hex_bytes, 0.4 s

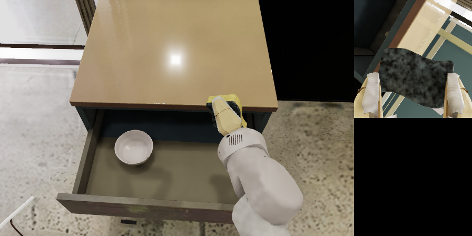R 118 579 377, -12 37 92, -54 -80 25, 107. Camera 924, 0 84 55, 100 0 0

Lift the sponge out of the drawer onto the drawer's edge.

70A883A027AB6A84A095D
